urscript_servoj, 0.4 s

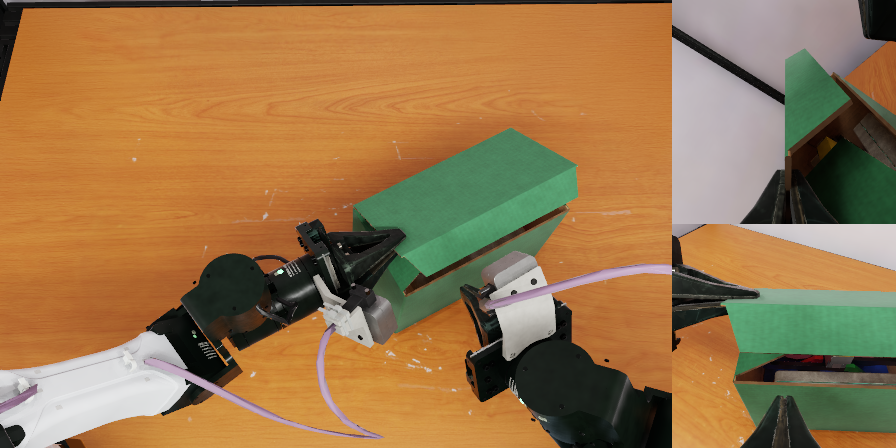R joints 63 38 38 -33 30 18, 184 -128 222, 78 42 -46, 47 -88 0, 0. L joints -51 85 32 53 10 57, 247 -55 218, 47 -88 0, -49 -26 -83, 2. Camera -7 -6 850, 40 2 -92, 0 -100 -2
servoj([1.0980, 0.6599, 0.6659, -0.5762, 0.5323, 0.3169]) # right
rq_move(255) # right
servoj([-0.8950, 1.4814, 0.5645, 0.9251, 0.1809, 0.9870]) # left
rq_move(248) # left

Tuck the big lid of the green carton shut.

servoj([1.0992, 0.6694, 0.6702, -0.5778, 0.5395, 0.3185]) # right
servoj([-0.9109, 1.5185, 0.5306, 0.9962, 0.1587, 1.1419]) # left
rq_move(255) # left
